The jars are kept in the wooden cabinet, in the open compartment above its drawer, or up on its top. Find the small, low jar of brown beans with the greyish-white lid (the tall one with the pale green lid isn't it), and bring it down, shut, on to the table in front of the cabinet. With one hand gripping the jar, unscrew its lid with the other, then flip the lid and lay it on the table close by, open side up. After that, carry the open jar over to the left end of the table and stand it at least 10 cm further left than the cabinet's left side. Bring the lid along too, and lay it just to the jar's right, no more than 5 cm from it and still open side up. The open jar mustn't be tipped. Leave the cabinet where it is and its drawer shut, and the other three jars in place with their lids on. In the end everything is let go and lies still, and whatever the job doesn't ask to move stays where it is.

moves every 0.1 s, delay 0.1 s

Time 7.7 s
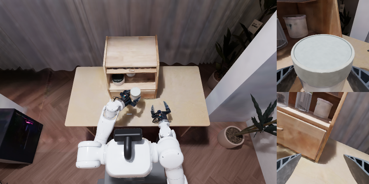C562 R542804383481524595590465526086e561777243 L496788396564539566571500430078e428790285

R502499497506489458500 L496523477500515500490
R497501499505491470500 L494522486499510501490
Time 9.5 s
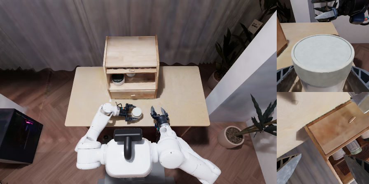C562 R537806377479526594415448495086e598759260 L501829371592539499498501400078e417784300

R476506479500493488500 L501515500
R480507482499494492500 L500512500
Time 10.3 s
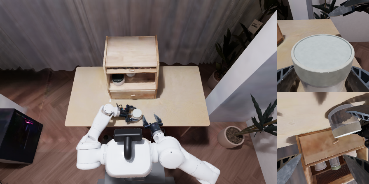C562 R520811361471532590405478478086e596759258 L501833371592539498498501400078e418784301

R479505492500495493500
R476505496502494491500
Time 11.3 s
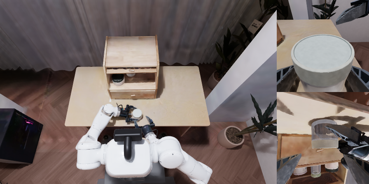C562 R505814359467534588406497466086e589768259 L501833371592539498498500400078e417783301

R493502503501499498500
R493501502501498497500e501504511
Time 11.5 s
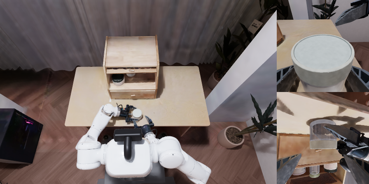C562 R504815360467534588406498465086e589769260 L501833371592539498498500400078e417783301

R495501501e503502512
R497501501
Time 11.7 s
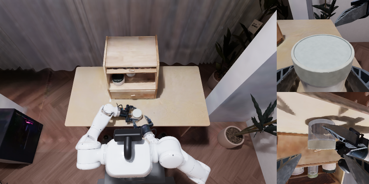C562 R503815360467534588406500465086e589770261 L501833371592539498498500400078e417783301

hold
hold
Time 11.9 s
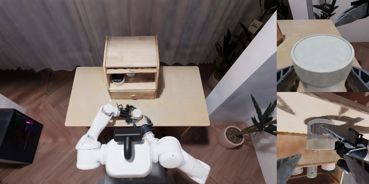C562 R503815360466534588407500464086e589770262 L501833371592539498498500400078e417783301

hold
R499506508
R497512517
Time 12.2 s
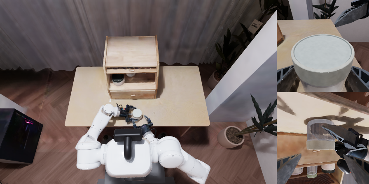C562 R503816361466534588407500464086e589770263 L501833371592539498498500400078e417783301

R495511520
R495508517
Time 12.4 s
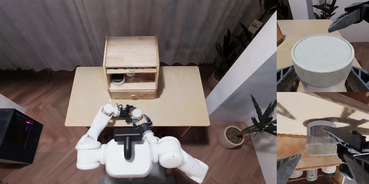C562 R501819365467534588407500464086e586773265 L501833371592539498498500400078e417783301

R496506513
R497505509e499504511
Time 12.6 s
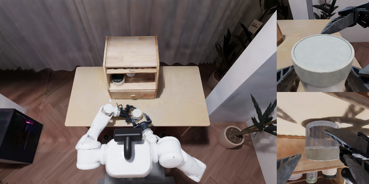C562 R501820367467534588407500464086e585775266 L501833371592539498498500400078e417783301

R497504507e500503511
R497503507
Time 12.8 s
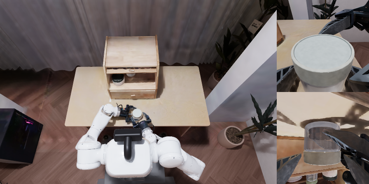C562 R500821369466534588407500464086e584776268 L501833371592539498498500400078e417783301

R498502507
R497502507
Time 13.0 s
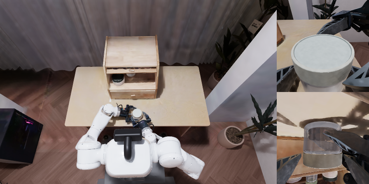C562 R500821371467534588407500464086e584777269 L501833371592539498498500400078e417783301

R497503507
R497503506
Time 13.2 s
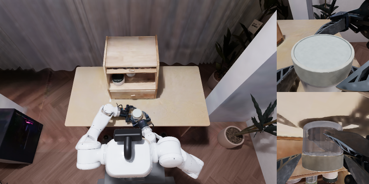C562 R499822372467534588407500464086e583777270 L501833371592539498498500400078e417783301

R498502503
R499501501500500500460
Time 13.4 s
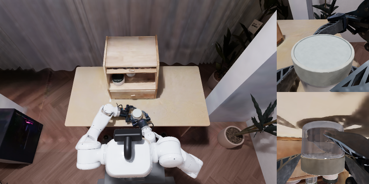C562 R499822373467534588407500465086e582778271 L501833371592539498498500400078e417783301

R499500500500500500460
R500500500500500500460
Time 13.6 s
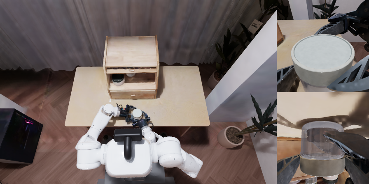C562 R499822373467534588407500464078e582778271 L501833371592539498498501400078e417783301

R500500500500500500460
R500500500500500500460
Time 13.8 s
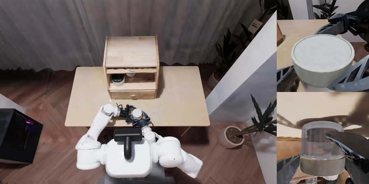C562 R499822373467534588407500465078e582778271 L501833371592539498498501400078e417783301

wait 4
R499500500500491500490
R498500500500483500490
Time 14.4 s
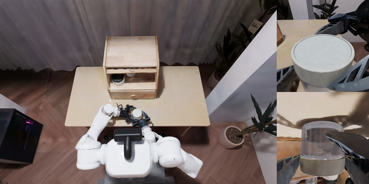C562 R498822373464534587407500462078e583777271 L501833371592539498498500400078e417783301

R499500499500480500490
R499499499500480500490
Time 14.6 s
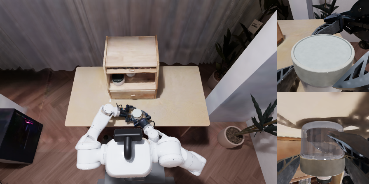C562 R498822373453534581414500450078e588774274 L501833371592539498498500400078e417783302

R499499499500480499490
R499499499501481500490
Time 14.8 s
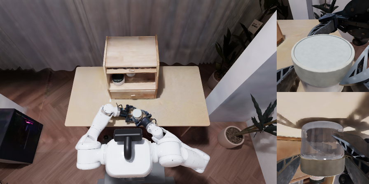C562 R498822373441534573422500437078e592770278 L501833371592539498498500400078e417783302

R499499499501481500490
R499499499500480500490
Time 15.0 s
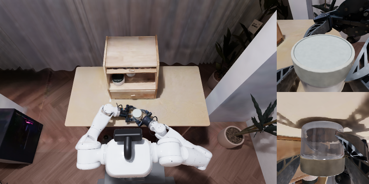C562 R497822372429534562434500425078e595767283 L501833371592539498498500400078e417783302

R499499499500480500490
R499499499500480500490
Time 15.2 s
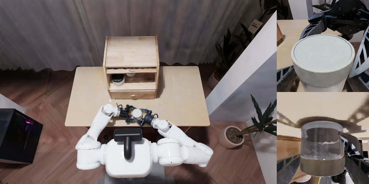C562 R497822372423534553443500418078e596766286 L501833371592539498498500400078e417783302

R498499499500480500490
R498499499501480500490
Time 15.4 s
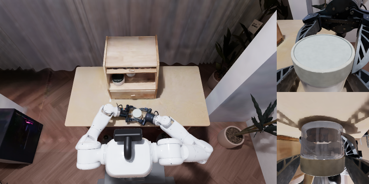C562 R497822372414535538460500408078e596766291 L501833371592539498498500400078e417783302

R498499499501480500490
R498499499500480500490
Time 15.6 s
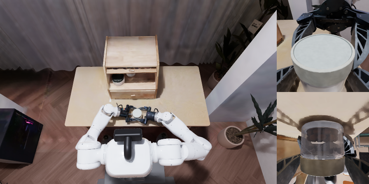C562 R497822371410535528470500405078e595766295 L501833371592539498498500400078e417783302

R498500499500480500490
R498500498500480501490
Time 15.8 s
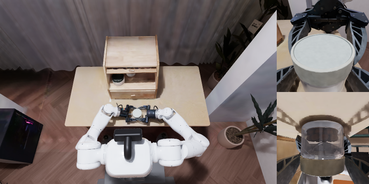C562 R497822371407535511488500401078e591768302 L501833371592539498498500400078e417783302

R498499498500481501490
R498500498500480500490
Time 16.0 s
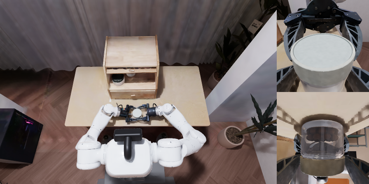C562 R497822371406534501499500400078e588768307 L501833371592539498498500400078e417783302

R499501498500480500490
R499501498500480500490
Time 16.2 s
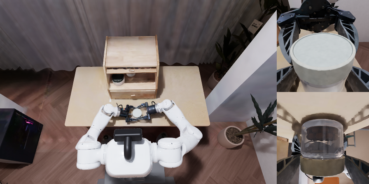C562 R497822370407534487514500401078e584769313 L501833371592539498498500400078e417783302

R499499498500488499490
R498498499500497499490
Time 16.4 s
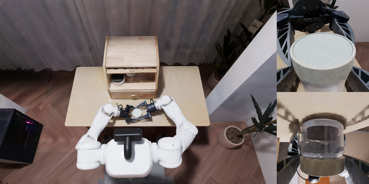C562 R497821370409534476525500403078e579769319 L501833371592539498498501400078e417783302

R499494498
R499490497e510489503
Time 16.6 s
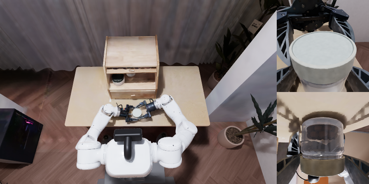C562 R497820370410535475526500404078e580768320 L501833372592539499498501400078e417783302

R499485497e512487503
R499484497
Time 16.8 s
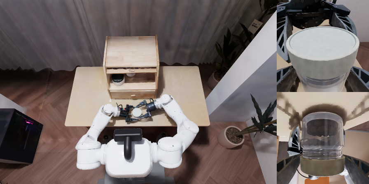C562 R497818370409534476526500403078e581766320 L501833372592539499498501400078e417783302

R499490498
R500497500
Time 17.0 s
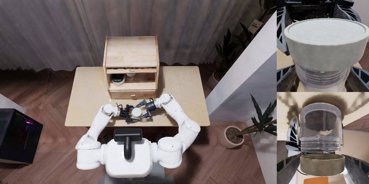C562 R497815370410534474527500404078e583765320 L501833372592539499498501400077e417783302

hold
hold
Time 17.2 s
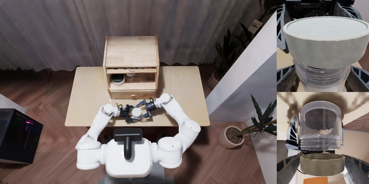C562 R497815370410534474527500404078e583765320 L501833372592539499498501400077e417783302

R510499501498505501490
R519499501496510502490
R528501500495514502490
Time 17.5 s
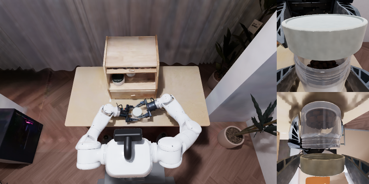C562 R499814370408533478522498403078e585764318 L501833371592539499498501400078e417783302

R530500499494516502490
R533500498493516502490
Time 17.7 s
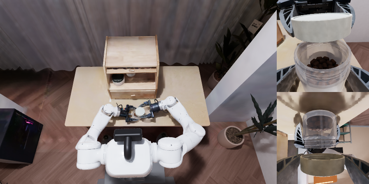C562 R505814371406531488511495401078e590763313 L501833371592539499498501400077e417783302

R532500498493516503490
R532501498493517503490
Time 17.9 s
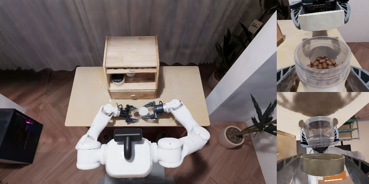C562 R513814372404528501496489401078e596760306 L501833371592539499498501400077e417783302

R532501497493516502490
R532500497493516502490
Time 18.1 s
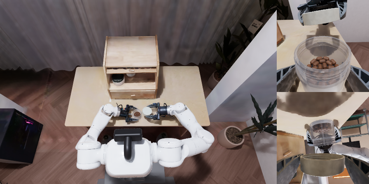C562 R520814372404527511484483403078e600757301 L501833371592539498498501400077e417783302

R533500498493517502490
R519501497474515507490
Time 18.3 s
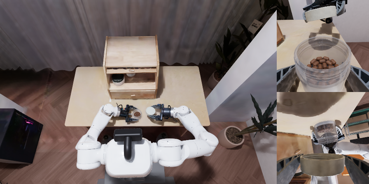C562 R525814372406526520474479406078e603755298 L501833371592539498498500400077e417783302

R504501497455513513490
R498500498450513514490
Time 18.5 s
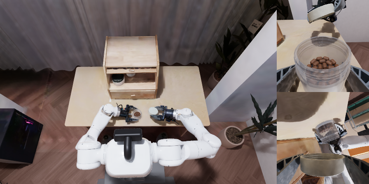C562 R529814372406526524465445424078e604752295 L501833371592539498498500400077e417783302

R499501497450513514490
R500501497451513514490
